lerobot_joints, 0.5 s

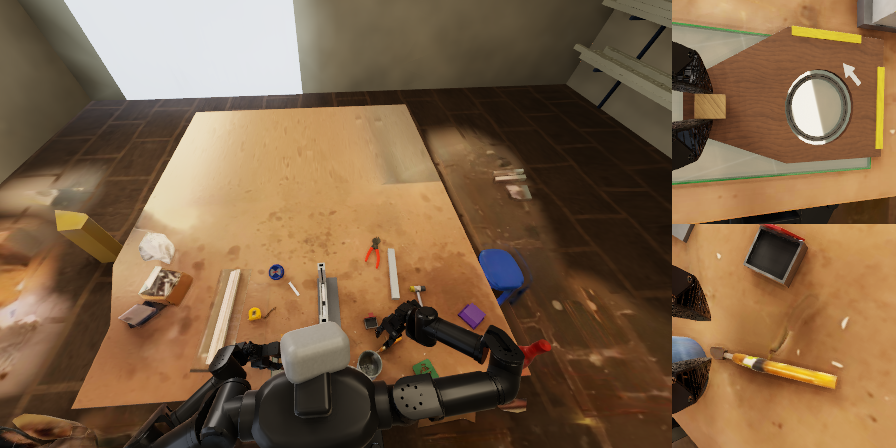R joints -90 -85 117 -128 -179 -4 -60, 260 -265 81, -14 26 -95, -82 -56 -3, 32. L joints 29 56 -10 -142 -19 41 -64, 214 189 24, 1 -42 -91, -100 -2 0, 20. Camera -49 -51 1307, 63 -3 -78, -6 -100 -1
{"right_j1.pos": -90.3, "right_j2.pos": -85.4, "right_j3.pos": 117.2, "right_j4.pos": -128.3, "right_j5.pos": -179.2, "right_j6.pos": -3.9, "right_j7.pos": -59.5, "right_grip.pos": 35, "left_j1.pos": 28.6, "left_j2.pos": 56.1, "left_j3.pos": -9.7, "left_j4.pos": -141.9, "left_j5.pos": -18.7, "left_j6.pos": 41.2, "left_j7.pos": -63.7, "left_grip.pos": 22}

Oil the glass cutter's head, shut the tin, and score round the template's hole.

{"right_j1.pos": -80.8, "right_j2.pos": -87.8, "right_j3.pos": 110.2, "right_j4.pos": -134.9, "right_j5.pos": -179.3, "right_j6.pos": -16.7, "right_j7.pos": -56.8, "right_grip.pos": 34, "left_j1.pos": 28.5, "left_j2.pos": 56.1, "left_j3.pos": -10.0, "left_j4.pos": -141.6, "left_j5.pos": -18.8, "left_j6.pos": 41.6, "left_j7.pos": -63.8, "left_grip.pos": 9}
